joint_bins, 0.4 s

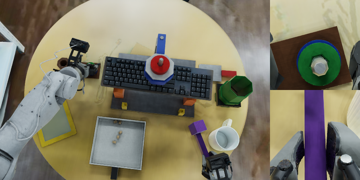R joints -116 -14 59 -123 -38 24 -8, 284 -245 59, 75 34 -57, 41 -91 0, 22. L joints 50 -56 -45 -70 39 11 -32, 595 283 57, 70 -11 -70, -15 -99 0, 70. Camera 221 22 918, 31 5 -95, 16 -99 0

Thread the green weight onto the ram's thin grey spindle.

128 128 128 128 128 128 128 0 127 123 129 138 129 125 133 137
